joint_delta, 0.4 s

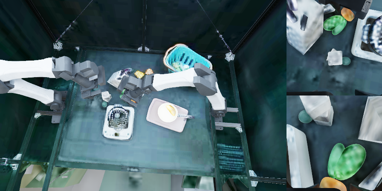R joints -4 124 91 -28 -2 11, 47 29 18, 3 50 -87, 96 -27 -12, 62. L joints 8 69 59 -61 1 2, 49 251 135, 7 -33 -94, -98 -20 0, 74. Camera -307 -27 945, 39 0 -92, 4 -100 2

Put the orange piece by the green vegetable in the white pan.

R499502505493501498474 L500500500500500500501
